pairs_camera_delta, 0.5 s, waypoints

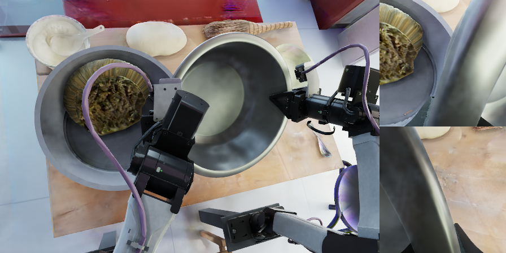R 226 -75 711, -65 -28 71, 76 -26 59, 18. L -47 -24 609, -6 -38 92, 100 -6 4, 18. Camera 860, 25 -23 -94

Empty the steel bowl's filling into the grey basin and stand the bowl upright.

R: position x=+74 y=+47 z=-1 rotation rx=-8.7 ry=+2.9 rz=+7.0 grip=-18 | L: position x=+69 y=-8 z=+28 rotation rx=-8.8 ry=+5.8 rz=+9.1 grip=-18
